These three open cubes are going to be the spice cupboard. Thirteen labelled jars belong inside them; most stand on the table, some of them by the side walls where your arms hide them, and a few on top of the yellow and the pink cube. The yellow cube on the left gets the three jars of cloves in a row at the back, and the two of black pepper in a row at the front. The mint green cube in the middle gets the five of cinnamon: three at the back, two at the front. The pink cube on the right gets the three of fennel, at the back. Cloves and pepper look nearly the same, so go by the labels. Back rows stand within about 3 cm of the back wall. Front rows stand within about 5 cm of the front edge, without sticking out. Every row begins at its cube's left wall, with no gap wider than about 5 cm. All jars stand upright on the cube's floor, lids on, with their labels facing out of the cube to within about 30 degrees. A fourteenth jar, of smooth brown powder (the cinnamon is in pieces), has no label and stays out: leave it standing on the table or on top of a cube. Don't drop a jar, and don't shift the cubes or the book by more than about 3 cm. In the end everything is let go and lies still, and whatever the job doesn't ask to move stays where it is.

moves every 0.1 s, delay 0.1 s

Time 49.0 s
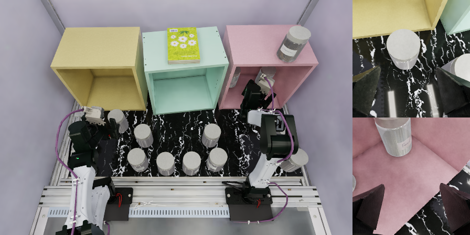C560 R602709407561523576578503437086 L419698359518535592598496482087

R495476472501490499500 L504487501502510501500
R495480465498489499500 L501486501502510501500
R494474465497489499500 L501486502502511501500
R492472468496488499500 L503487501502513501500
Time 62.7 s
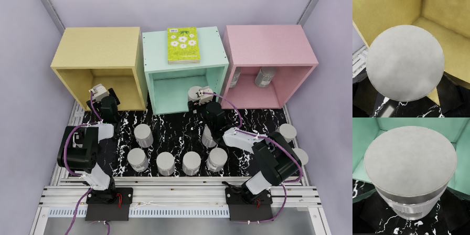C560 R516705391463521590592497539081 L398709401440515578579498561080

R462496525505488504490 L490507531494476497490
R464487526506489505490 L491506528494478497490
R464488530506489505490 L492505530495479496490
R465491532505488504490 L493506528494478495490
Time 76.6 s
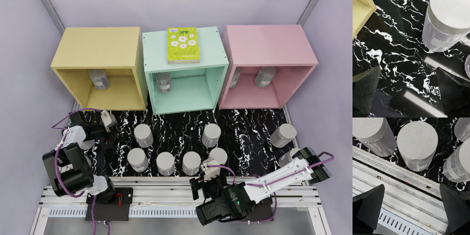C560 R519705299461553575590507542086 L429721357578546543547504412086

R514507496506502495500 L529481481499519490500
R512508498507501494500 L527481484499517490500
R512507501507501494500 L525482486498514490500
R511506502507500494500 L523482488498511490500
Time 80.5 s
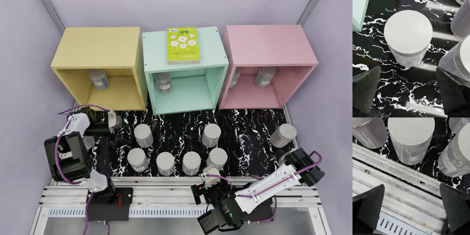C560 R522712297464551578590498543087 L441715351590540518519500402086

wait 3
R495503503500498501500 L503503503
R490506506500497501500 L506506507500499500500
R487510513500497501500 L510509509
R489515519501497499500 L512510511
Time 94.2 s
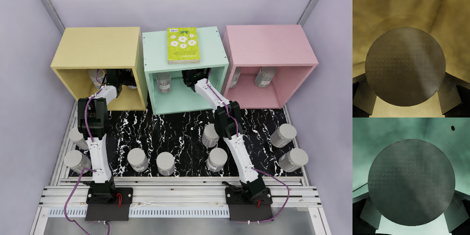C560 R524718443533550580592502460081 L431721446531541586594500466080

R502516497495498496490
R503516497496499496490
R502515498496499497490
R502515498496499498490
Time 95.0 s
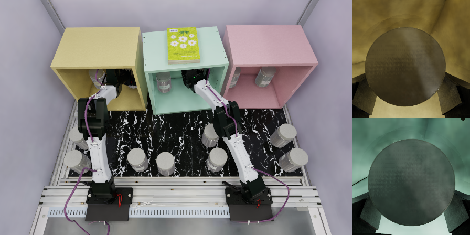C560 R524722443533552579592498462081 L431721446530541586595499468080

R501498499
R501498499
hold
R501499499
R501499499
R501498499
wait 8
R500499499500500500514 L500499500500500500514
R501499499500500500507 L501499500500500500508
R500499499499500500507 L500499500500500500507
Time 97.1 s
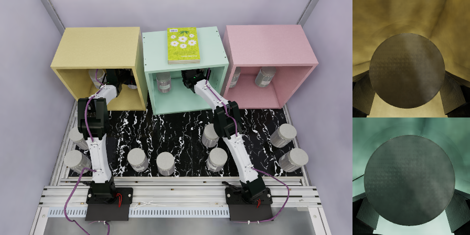C560 R525723442534553578592496462086 L431720446530540586595499468087

R493494501503500501500 L497501492500501500500
R487493499503501502500 L493499487501501500500
R484493491504501502500 L489498478
R484492484505502503500 L488494470
R476494472505501503500 L485485467504502501500
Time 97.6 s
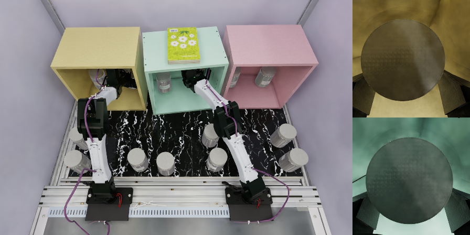C560 R525723441535553577592496460087 L431724441531544584594497467087

R468488465507499504500 L482479468505501501500
R467483470509498505500 L484479473506501501500
R466480471512492505500 L485485468504501501500
R469481472513486504500 L486491461501502502500
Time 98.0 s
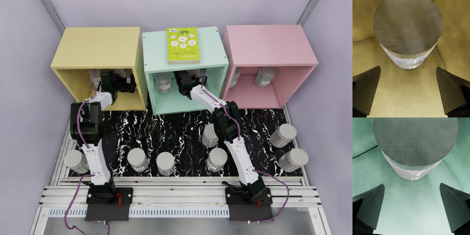C560 R517721429532552579593497464087 L427720432530542586595498468087

R477487479511487503500 L488496465
R477487480511482502500 L488495463499502502500
R474488480512478503500 L488496460498501502500
R477495479509479501500 L491501462497501501500
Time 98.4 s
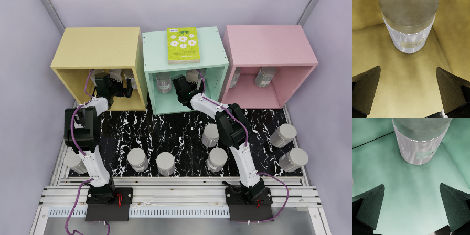C560 R515720421525546585596499472087 L424719424530543585595499468087

R474494477508476502500 L490501459496501502500
R471490478509474503500 L489503457494501502500
R475493478507476502500 L491508458493501502500
R475493475506474502500 L489508453490501502500
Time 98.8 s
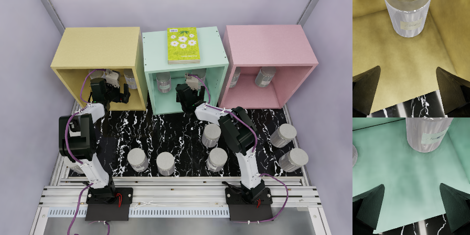C560 R513721413511543590599498489087 L421717413529545585595499468087

R472491475506473503500 L489508451489502502500
R475494475505475503500 L491510453489502501500
R475493473505473503500 L490509450487502502500
R474492472505471503500 L490508448485502502500
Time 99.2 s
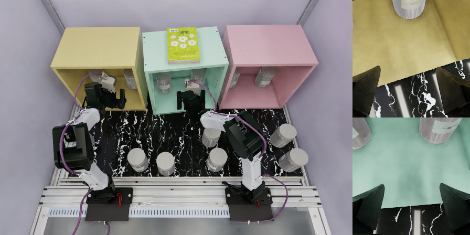C560 R511721405492541591600498510087 L418715402527551582595500469087

R476494474504474503500 L491510451485502502500
R477492472503473503500 L489507448483502502500
R476490471503471503500 L488507446481502502500
R480493473503474503500 L491509451481502501500
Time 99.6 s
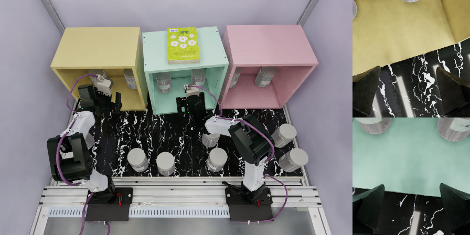C560 R508719397473541587596500530087 L414713391525559577595500469087

R480492470503472503500 L488501452481502502500
R479492469503471503500 L486491455482502503500
R483495473502475503500 L487490464486502503500
R483493470503473503500 L484487463485501504500
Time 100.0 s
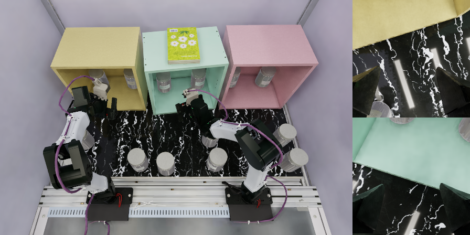C560 R505718389455541580587501548087 L410710381523570567595498470087

R482492467503470503500 L482489460483501504500
R482494461502466503500 L477488458480500505500
R482493459502464503500 L474487458479500506500
R482494457502463503500 L475490458478500506500
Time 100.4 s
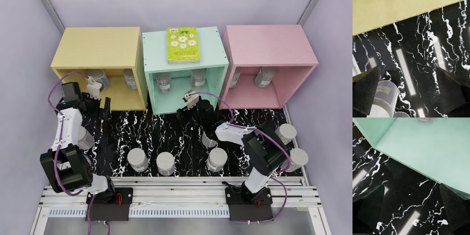C560 R502714382438538568575502567087 L403703374519578560596500471087

R483498453501462502500 L476495458476500505500
R484502451500462501500 L476501457474500504500
R486503450499462501500 L475503457473500504500
R488504449499462502500 L475503457473500503500
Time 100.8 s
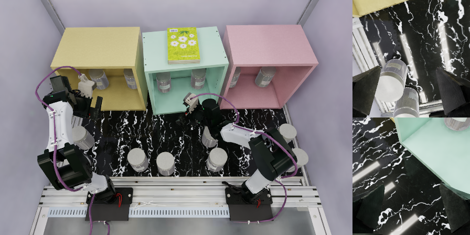C560 R499711374420536549553502585087 L395698366512587548596502472087

R490505448499462502500 L475501458474500503500
R491505448499462502500 L475502460475500503500
R492505447498462503500 L476503461476500503500
R493504447498462503500 L479505463477500502500
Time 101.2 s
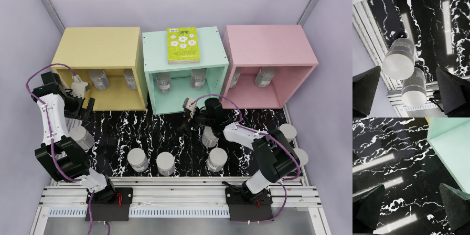C560 R498711363410536524527503596087 L387696360507594533596502474087

R494500448499463504500 L480505465479500502500
R495497450499463506500 L483506469482500501500
R495496451499463507500 L484506472484500501500
R497497450498463507500 L486510477486500500500
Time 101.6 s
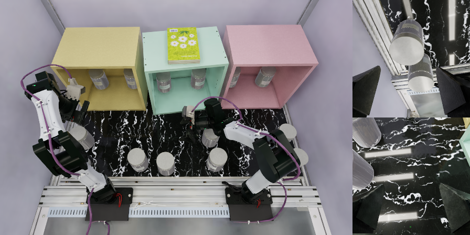C560 R498712353407536498499503600087 L380696354503598522597503475087

R499500448497463507500 L487513481488500500500
R500504447495464506500 L490521484490500499500
R500506446493465506500 L493526486491500499500
R500506446492466506500 L498530485491500498500
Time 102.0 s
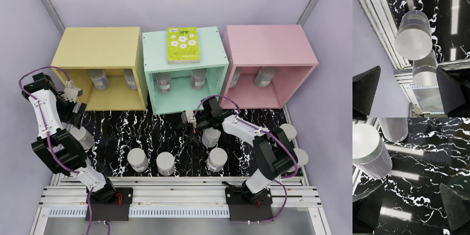C560 R498710346409536477475499597087 L377697352500598518597504475087

R499503445491467507500 L502533483490500496500
R499501453490475507500 L503526485491500496500
R496501459490480507500 L502518487493500497500
R493501465490484508500 L502514488493500497500
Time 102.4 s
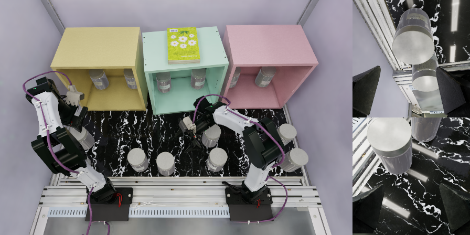C560 R498713336420537452448498585087 L377703351501599515597503475087

R489500472490486508500 L502513487493500497500
R487501476490490507500 L503513486493500496500
R488501479489493506500 L503513486493500496500
R488500480489496506500 L503512488493500497500
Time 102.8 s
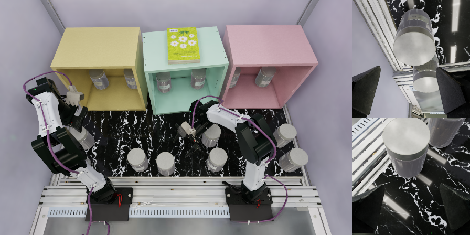C560 R497715331426536443438497578087 L377704350501599514597502476087

R487500482489497505500 L503508491495500497500
R487502484488498505500 L503504494496501498500
R487502485488499505500 L502500496
R489502487489500505500 L501499497
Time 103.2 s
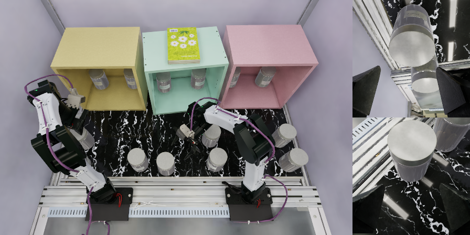C560 R495715329428535440435497576087 L377706349503599510597500475087

R490500489489500505500 L501499498
R492499489488500504500
R493499488487501503500
R493499488487501503500
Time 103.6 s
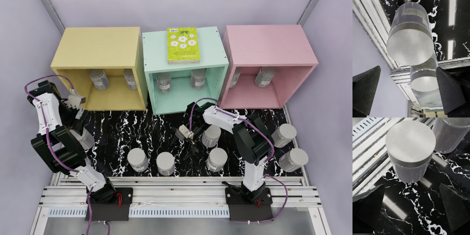C560 R494716329428535440435495576087 L377706348503600509597499475087

R493499488487501503500
R494499489488500503500
R496498491490501503500
R498495493493501503500
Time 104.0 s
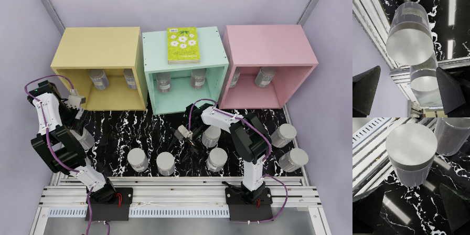C560 R493717327428531438435500576087 L377706348503600509597499475087

R498493496497501503500
R500495497
R501497497
R502498498
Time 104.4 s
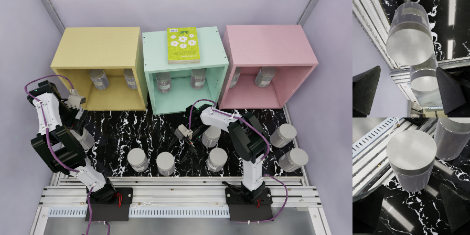C560 R492716326427526437436502576087 L377706348503600509597499475087

R502499499
R501498500
R501498500
R500498501
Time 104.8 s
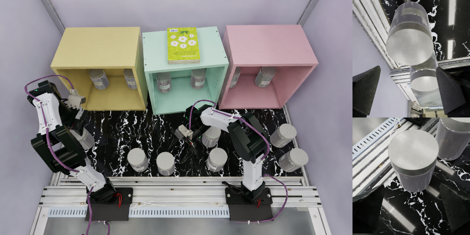C560 R493716326427526437436503576087 L377706348503600509597499475087

R500498501
hold
hold
hold
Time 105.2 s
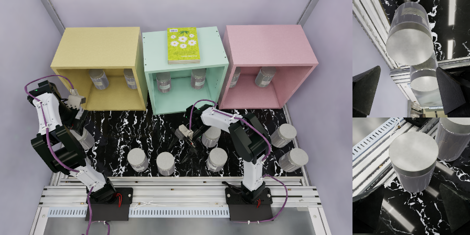C560 R493715326427526437436502576087 L377706348503600509597499475087

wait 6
R498503502 L500500499501493500500
R495505502 L500500497501487500500
R494505502502500501500 L501499496501483501500
R493507501 L501502497501481501500
R494508500 L503505499501481501500
R496508499 L502505500501485501500
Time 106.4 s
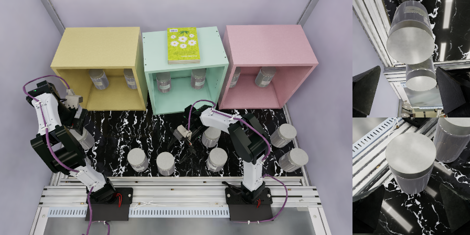C560 R491716326427526438435500576087 L377706347502600509599499489087

R496507498 L502508501501488500500
R496507498 L503511500500492500500
R496506497 L503512500500494500500
R496506497 L503514499499496500500
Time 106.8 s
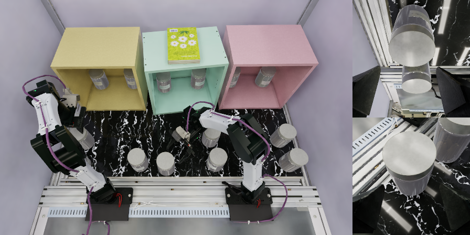C560 R490718325427527437435501576087 L377707349500599511600500498087

R495505497 L503515500499497500500
R496504498 L504515500
R495504498 L504516499
R495504498 L503517499
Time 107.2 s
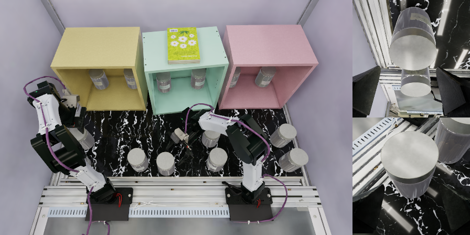C560 R488719324427527437435501576087 L377708349499599512600501500087

R496504498 L503517499
R496505497 L503517499
R495505497 L503518498
R495504498 L504517498
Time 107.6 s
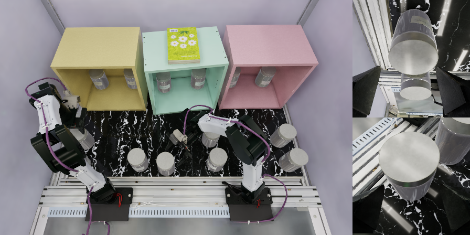C560 R487721323427527437435501576087 L377711349499599512600501501087

R495504498 L504517498
R495504498 L504518499
R496504498 L503519499
R500500500500500500500 L500500500500500500500
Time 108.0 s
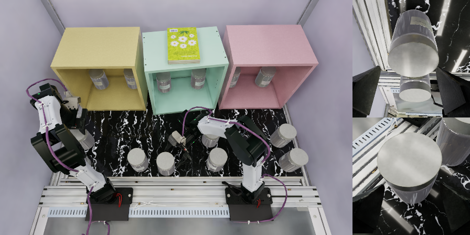C560 R486722322427527437435502576087 L377712349500599511600500501087

R500500500 L500500500
hold
hold
hold
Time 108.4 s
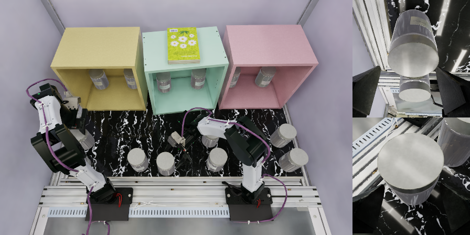C560 R486722321427527437435503576087 L377712349500599511600500501087

L503494498499500500500
L506487495497500499500
L506483496
L507481496
L507489496
L507495495
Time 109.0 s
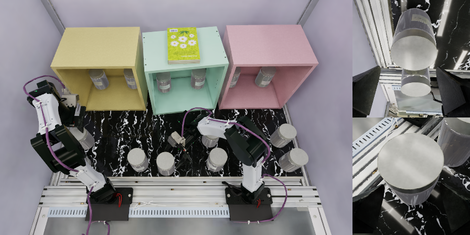C560 R486722321427527437435503576087 L377706349499599512600501501087

L506499495
L505500497
L504500498
L504500499
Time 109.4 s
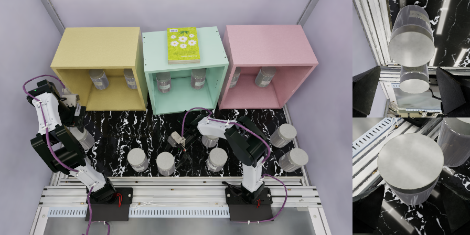C560 R486722321427527437435502576087 L377706349500599510600500501087

L503500499
L503500500
hold
hold
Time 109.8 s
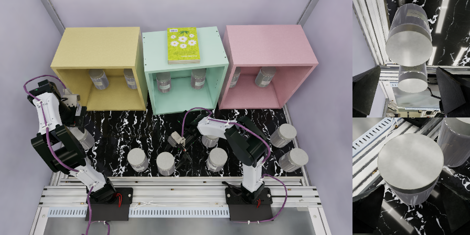C560 R486722321427527437435502576087 L378706348500600509600500501087

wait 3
L499503501501500501500
L498505502
L498508504502500501500
L499511502
L500513502
L501515500
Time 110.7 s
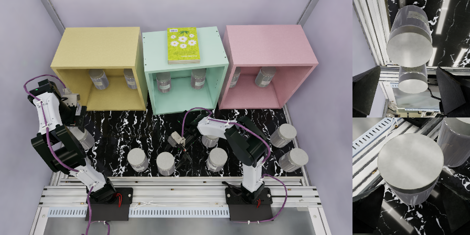C560 R486722321427527437435502576087 L378706349499599510600501501087

L502516499
L502516500
L502516500
L501516500
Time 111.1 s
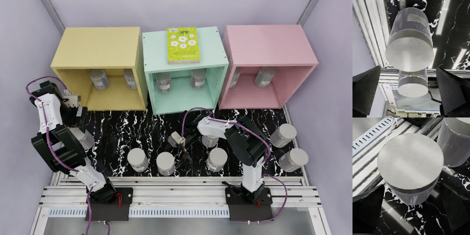C560 R486722321427527437435502576087 L378709349499599510600501501087

L501517499
L501517499
L502517499
L501517499
